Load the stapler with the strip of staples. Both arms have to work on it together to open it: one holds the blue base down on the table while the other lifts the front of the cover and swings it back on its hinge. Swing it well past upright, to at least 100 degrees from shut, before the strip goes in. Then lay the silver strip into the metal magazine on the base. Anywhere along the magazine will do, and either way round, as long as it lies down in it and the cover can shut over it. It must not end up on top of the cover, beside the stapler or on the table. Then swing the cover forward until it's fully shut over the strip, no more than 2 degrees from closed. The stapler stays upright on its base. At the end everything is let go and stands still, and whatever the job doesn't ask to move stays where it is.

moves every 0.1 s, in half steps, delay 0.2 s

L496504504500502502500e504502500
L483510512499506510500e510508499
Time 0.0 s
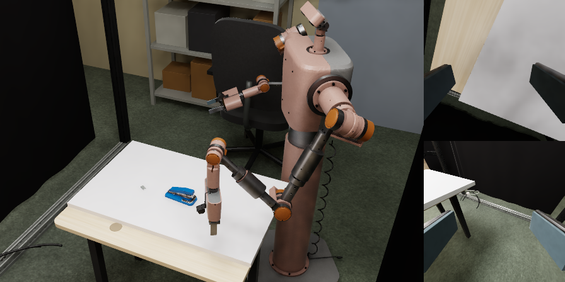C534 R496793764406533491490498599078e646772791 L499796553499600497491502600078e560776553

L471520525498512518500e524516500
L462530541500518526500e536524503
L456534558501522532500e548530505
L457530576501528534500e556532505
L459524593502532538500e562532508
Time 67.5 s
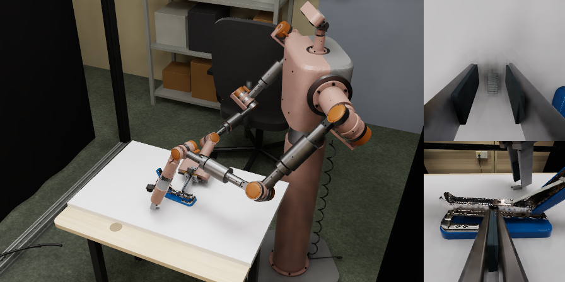C534 R469813622456534417411499546000e548782752 L440815602464593509523500597027e536753552

L500506502
L500506500
L500506500
L500504500
L500504500
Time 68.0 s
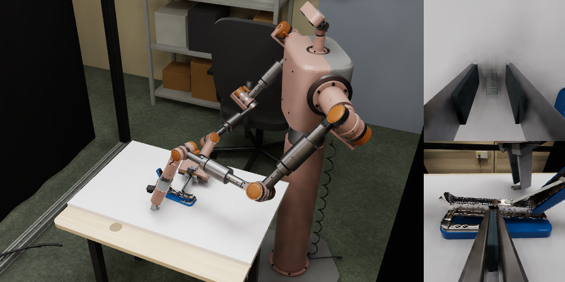C534 R469813622456534417411499546000e548782752 L440816603464593509523500597027e537754553

L500506500
L500506500
hold
hold
hold
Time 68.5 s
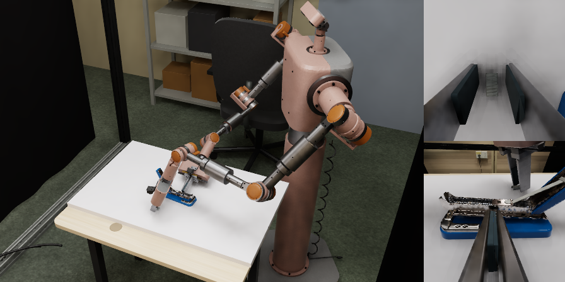C534 R469813622456534417411499546000e548782752 L440818603464593509523500597027e537754554

hold
hold
L500502500
L500504500
L500506500
L500506500
hold
L500500500
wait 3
L502500498
L504500496
L504500498500500500482
L504500500500500500482
L502500500500500500495
hold
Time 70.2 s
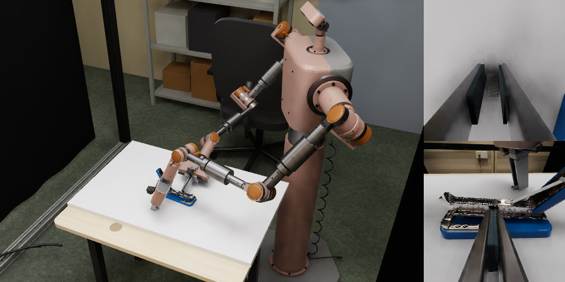C534 R469813622456534417411499546000e548782752 L440818602463593509524500597012e537755553

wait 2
L521474508502502500500
L542448518502504502500
L552440523502506504500
L556444523502506504500
L560448526500506504500
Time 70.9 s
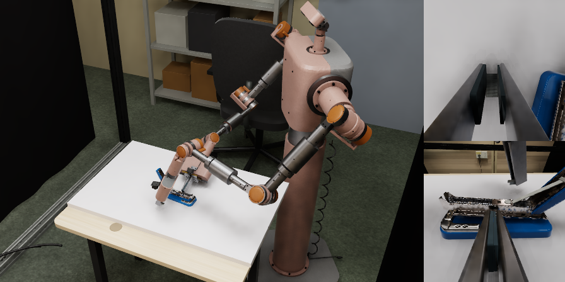C534 R469813622456534417411499546000e548782752 L446811605463592510525499597010e539756550

L562448526500506504500e521522494
L535470515e516518502
L508492505
hold
hold
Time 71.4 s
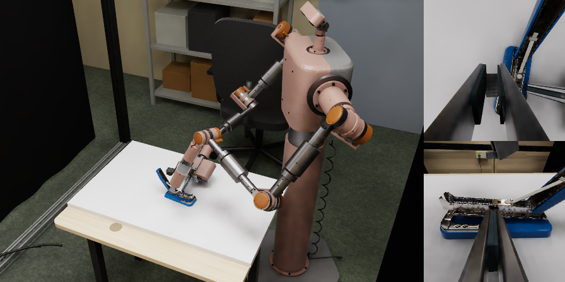C534 R469813622456534417411499546000e548782752 L459801610462592512529500596011e544760547

hold
L512506505501506506500e515512487
L540522520505522515500e548534462
L569530533508534519500e571544447
L568524529507528515500e563536456
L535512511501512506500e530516479
L508504503
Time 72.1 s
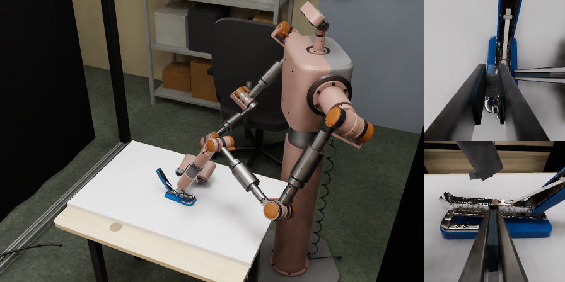C534 R469813622456534417411499546000e548782752 L467805615455587522544499590011e552765541

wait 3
L500502500
L500504500
L498504502500502500500
L498504502e510516517
L498504500e512520519
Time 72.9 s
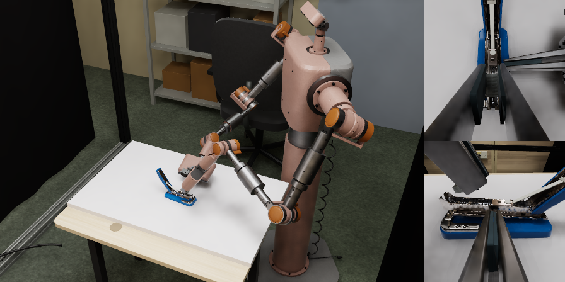C534 R469813622456534417411499546000e548782752 L470806616454585524547500588011e555768539

L500506502
L500506502502502498500
L498504502
L498504500e505510511
Le507512513
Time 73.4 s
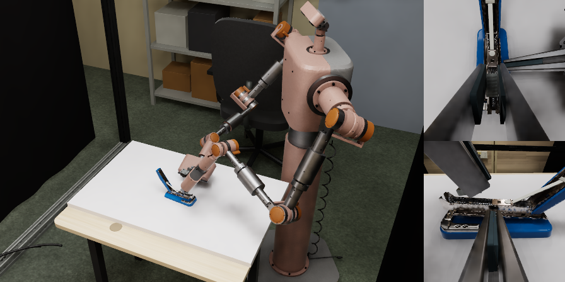C534 R469813622456534417411499546000e548782752 L469807616455585525549500587011e557770541

hold
hold
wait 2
L500504502
L500504502
L502504502
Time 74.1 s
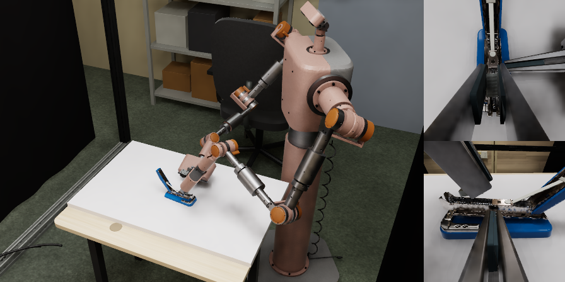C534 R469813622456534417411499546000e548782752 L469807616455585526549499587011e558771542

L500504502
L500506500
L500506500
L500506500e507508509
L500506500e507510511
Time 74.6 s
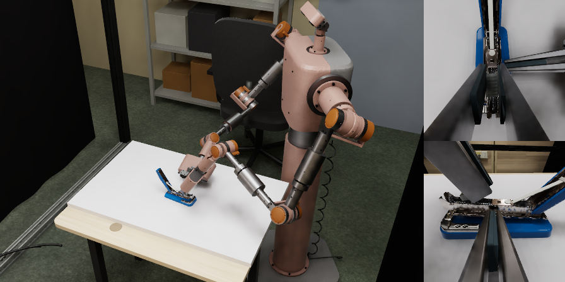C534 R469813622456534417411499546000e548782752 L469808617455585526548499587011e558771543

L502504500
L502504500
L500504500
hold
hold
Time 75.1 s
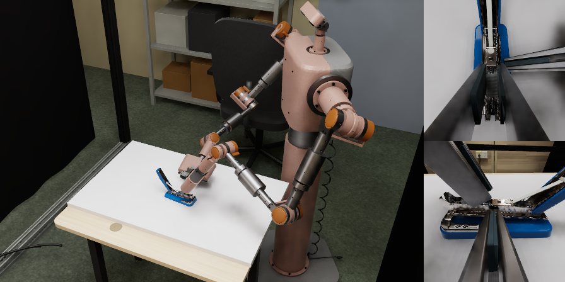C534 R469813622456534417411499546000e548782752 L469809617455585526549499587011e559773544

hold
hold
L500502500498500500510
L500502500498500500510
hold
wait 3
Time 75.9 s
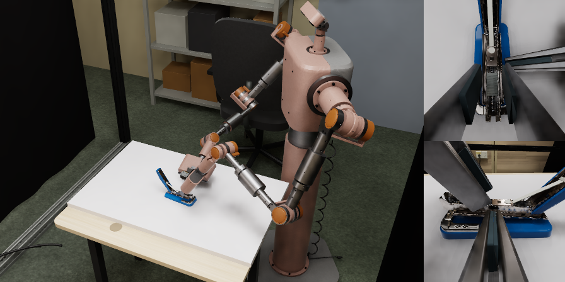C534 R469813622456534417411499546000e548782752 L469810617455586525549500587020e559773544

L500486500500500500512
L500472500500500500512
L489446493500500498527
L479426486498500496524
L470416479496500496505
L468416479496500496500
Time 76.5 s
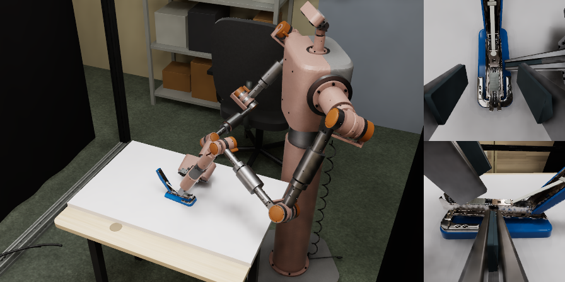C534 R469813622456534417411499546000e548782752 L469803615457587525549499587054e555769544

L468416479496500496500
L468420479496500496500
L479450488
L492482497
hold
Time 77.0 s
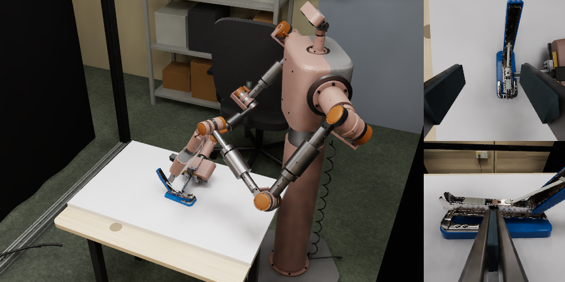C534 R469813622456534417411499546000e548782752 L461782610460589522549500587057e542757545

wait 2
L498504502e498498502
L491510513500500496500e491494511
L483520527499502492500e480484524
L474526538497504490500e469476535
L470530545495504487500e464468545
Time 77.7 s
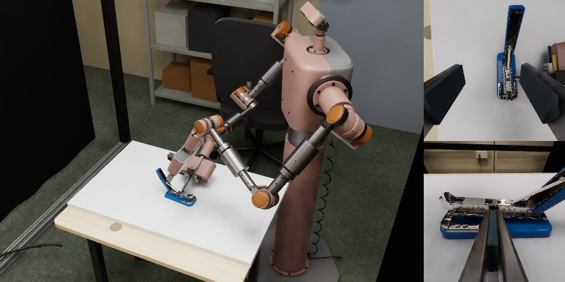C534 R469813622456534417411499546000e548782752 L460784612463590522549499587057e540755547

L469532549495504485500e459462550
L469532549493504485500e459456554
L467530547493502487500e460452558
L468526543493500489500e464448561
L472522536491500489500e466448559
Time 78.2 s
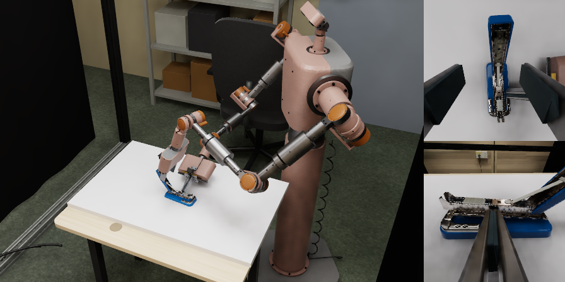C534 R469813622456534417411499546000e548782752 L452792624475595519552497586057e530746559

L475518526491500489500e472448558
L478512520493498493500e477452550
L481508512492496495500e484460541
L485502507494498495500e489468533
L491500505e494480520
